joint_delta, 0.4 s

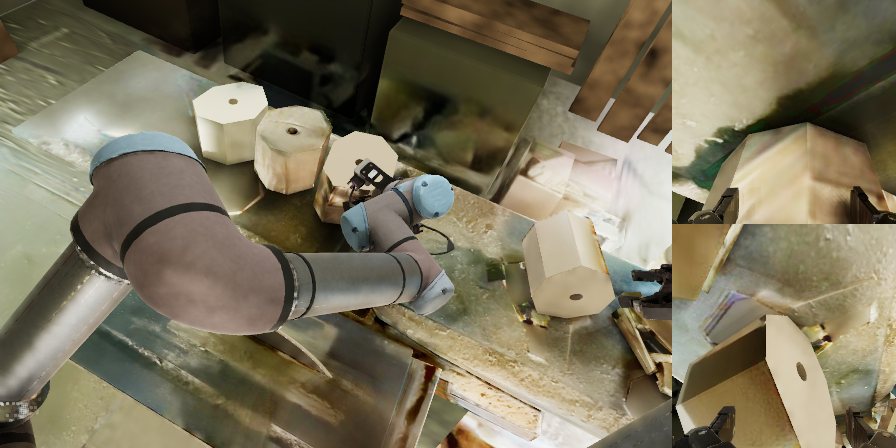R joints 43 -62 91 -97 -47 -112, 611 -543 138, 31 67 -67, -86 50 11, 88. L joints 43 -44 77 -130 -51 -78, 740 -2 64, 54 37 -76, -56 83 0, 88. Camera 18 -4 868, 62 5 -78, 22 -97 11

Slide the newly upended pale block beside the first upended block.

R501517495487500501500 L507507493496500508500
